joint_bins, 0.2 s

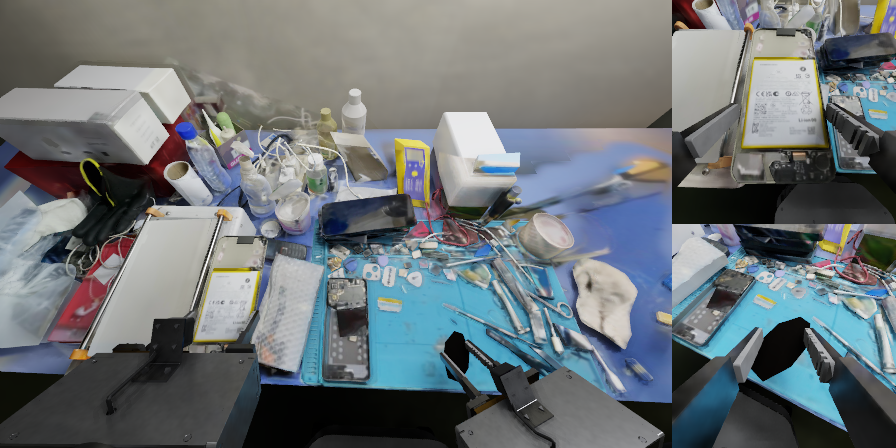R joints 140 -91 -23 69 -1 -51 -81, 450 -67 78, 67 30 -68, 40 -92 -2, 35. L joints -96 -92 151 -101 34 84 -60, 477 245 158, 68 3 -73, 3 -100 -1, 74. Camera 434 93 466, 50 4 -86, 3 -100 -3

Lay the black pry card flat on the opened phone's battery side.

128 128 128 128 128 128 128 105 134 125 122 127 127 116 146 207
